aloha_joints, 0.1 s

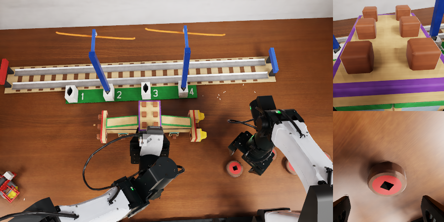R joints 2 85 49 -63 -10 47, 192 -212 63, -16 18 -97, -73 -69 -1, 70. L joints -58 80 23 24 -54 -21, 276 64 125, 94 1 -33, -3 -99 -10, 64. Camera 29 22 899, 37 -1 -93, -4 -100 0
[-1.010, 1.405, 0.402, 0.421, -0.945, -0.369, 0.68, 0.034, 1.479, 0.857, -1.107, -0.180, 0.827, 0.75]

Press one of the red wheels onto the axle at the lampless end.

[-1.013, 1.365, 0.432, 0.445, -1.000, -0.387, 0.25, 0.041, 1.489, 0.850, -1.108, -0.191, 0.838, 0.75]
